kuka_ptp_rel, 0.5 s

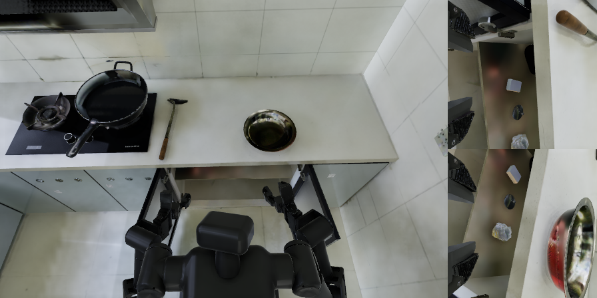R joints 16 -25 -19 -159 -51 77 -17, 400 -223 -26, 83 18 -52, 26 -96 8, 53. L joints 18 17 21 -160 52 80 20, 382 231 -51, 81 -12 -57, -14 -99 1, 62. Camera -88 0 1116, 52 1 -85, -2 -100 -2

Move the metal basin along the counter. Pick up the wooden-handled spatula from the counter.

R: PTP_REL {A1 -15.71, A2 -30.49, A3 6.23, A4 11.64, A5 1.45, A6 -13.89, A7 19.52}
R: GRIP(48.3)
L: PTP_REL {A1 -3.17, A2 7.84, A3 4.73, A4 4.32, A5 7.32, A6 -8.52, A7 0.35}
L: GRIP(57.9)
